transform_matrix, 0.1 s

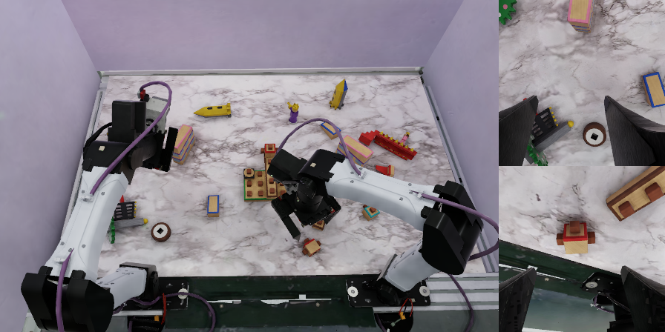R 142 -107 96, 3 -1 -100, 49 -87 2, 85. L 295 276 201, 66 -7 -75, -23 -97 -11, 65. Camera -166 52 944, 50 -1 -87, -1 -100 0
right matrix: 0.871 0.490 0.031 0.142 0.491 -0.871 -0.007 -0.107 0.024 0.021 -0.999 0.096; gripper: 0.085
left matrix: 0.719 -0.233 0.655 0.295 -0.248 -0.966 -0.071 0.276 0.649 -0.111 -0.752 0.201; gripper: 0.065

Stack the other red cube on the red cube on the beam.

right matrix: 0.829 0.560 -0.005 0.122 0.560 -0.829 -0.009 -0.118 -0.009 0.004 -1.000 0.083; gripper: 0.086
